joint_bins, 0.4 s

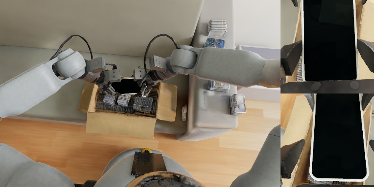R joints -138 -65 82 95 72 -9 -32, 412 98 294, -11 63 -77, 98 17 0, 97. L joints -14 -22 57 -112 -39 36 47, 405 154 292, 8 -49 -87, -98 -17 0, 79. Camera 116 33 1101, 31 3 -95, 10 -100 0

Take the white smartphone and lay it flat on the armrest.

125 125 128 126 128 128 131 244 128 128 128 128 128 128 128 97
